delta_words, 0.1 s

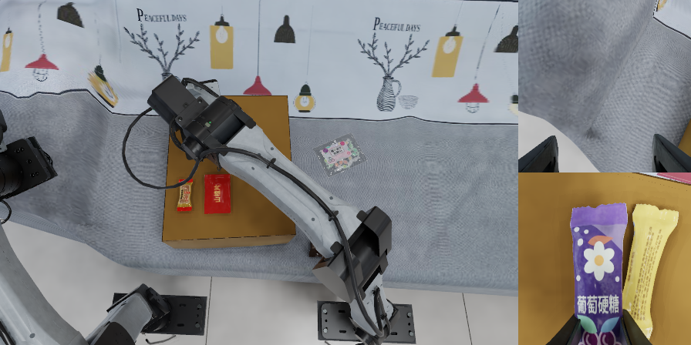R -91 613 299, -8 89 46, 98 -2 21, 23. L -382 517 194, -24 87 44, 88 1 47, 60. Camera 806, 0 94 34, 100 0 0

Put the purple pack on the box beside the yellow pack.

R left 20 up 6 away 19 tipaway 7 cw 8 tipleft 1 close 5 L right 0 tipaway 0 open 1
